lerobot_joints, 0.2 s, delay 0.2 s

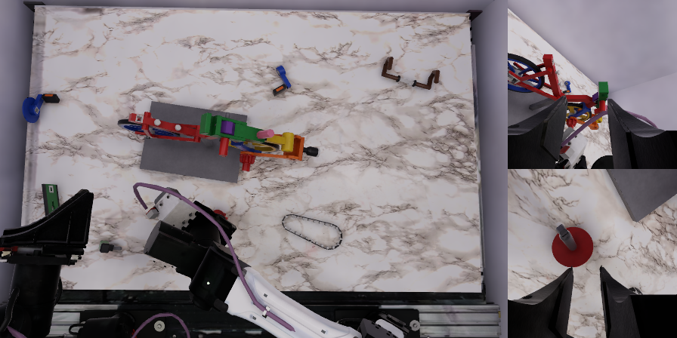R joints 63 119 102 -52 18 8, 249 76 100, 42 17 -89, 73 -65 23, 29. L joints 3 41 43 -2 11 -59, 299 258 331, 99 -13 -1, -6 -51 86, 39. Camera 301 0 853, 8 -1 -100, 0 -100 1
{"right_j1.pos": 62.9, "right_j2.pos": 118.8, "right_j3.pos": 102.4, "right_j4.pos": -52.3, "right_j5.pos": 18.3, "right_j6.pos": 7.7, "right_grip.pos": 33, "left_j1.pos": 3.4, "left_j2.pos": 40.6, "left_j3.pos": 43.1, "left_j4.pos": -2.4, "left_j5.pos": 11.3, "left_j6.pos": -59.4, "left_grip.pos": 44}

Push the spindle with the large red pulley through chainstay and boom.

{"right_j1.pos": 63.3, "right_j2.pos": 120.0, "right_j3.pos": 102.2, "right_j4.pos": -51.5, "right_j5.pos": 13.2, "right_j6.pos": 5.1, "right_grip.pos": 33, "left_j1.pos": 3.4, "left_j2.pos": 40.6, "left_j3.pos": 43.1, "left_j4.pos": -2.3, "left_j5.pos": 11.3, "left_j6.pos": -59.4, "left_grip.pos": 44}
